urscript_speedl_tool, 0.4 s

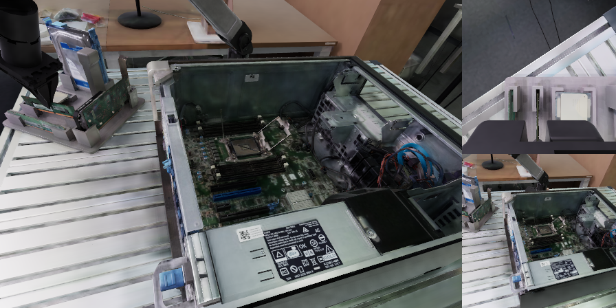R -346 346 443, -37 92 12, 29 -1 96, 0. Camera 398, 8 71 70, 99 -11 0

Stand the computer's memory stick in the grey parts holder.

speedl(in_tool([0.014, -0.001, 0.005, 0.00, 0.00, 0.00]), a=5)
rq_move(255)
